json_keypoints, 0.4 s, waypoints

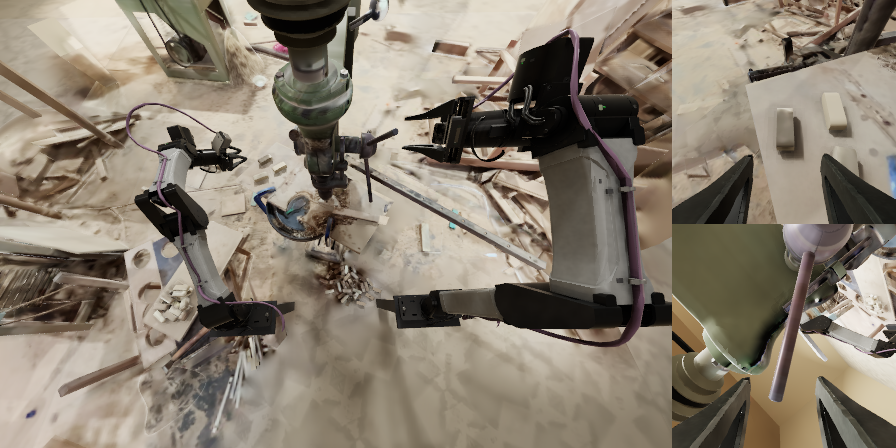R 336 -156 436, 27 92 -29, -64 -5 -76, 44. L 598 364 94, 48 -73 -49, -83 -56 2, 46. Camera 50 1 713, 35 -2 -94, -4 -100 0
{"right": {"points": [304.0, -266.1, 470.9, 356.8, -154.2, 460.6, 315.5, -157.5, 411.8]}, "left": {"points": [540.3, 451.7, 152.6, 570.9, 345.8, 94.8, 625.5, 382.7, 93.8]}}

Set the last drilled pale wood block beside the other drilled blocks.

{"right": {"points": [304.5, -266.0, 471.7, 357.3, -153.9, 461.1, 315.1, -157.8, 411.3]}, "left": {"points": [540.3, 451.4, 151.0, 570.9, 346.0, 92.5, 625.4, 382.5, 92.0]}}
